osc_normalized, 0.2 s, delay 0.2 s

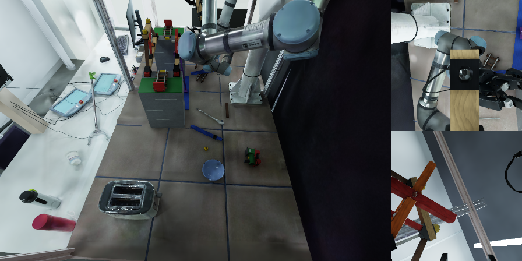R 501 -102 453, 76 18 62, -53 -39 75, 48. L 413 -88 607, -33 -30 -89, 93 4 -36, 31. Camera 384 1118 1019, 2 -57 -82, -100 -5 1

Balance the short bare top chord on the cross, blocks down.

[0.000, 0.000, 0.000, 0.001, 0.002, 0.003, -0.09, 0.240, 0.156, -0.135, 0.135, -0.158, -0.007, 1.00]
